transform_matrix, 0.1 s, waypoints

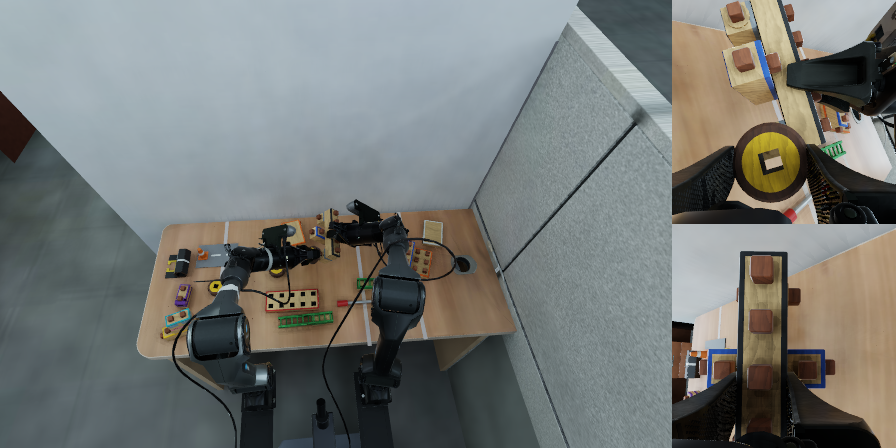R 387 -61 131, 38 67 -64, 4 -70 -71, 31. L 320 14 142, 39 -71 -58, -30 -70 65, 51. Camera -173 -37 1026, 56 -3 -83, -4 -100 0
right matrix: 0.926 0.038 0.376 0.387 -0.243 -0.703 0.669 -0.061 0.290 -0.711 -0.641 0.131; gripper: 0.031
left matrix: 0.870 -0.299 0.391 0.320 0.080 -0.697 -0.713 0.014 0.486 0.652 -0.582 0.142; gripper: 0.051

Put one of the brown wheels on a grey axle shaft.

right matrix: 0.923 0.033 0.384 0.387 -0.250 -0.705 0.663 -0.061 0.293 -0.708 -0.643 0.131; gripper: 0.000
left matrix: 0.873 -0.286 0.396 0.330 0.088 -0.706 -0.703 0.009 0.480 0.649 -0.591 0.136; gripper: 0.010
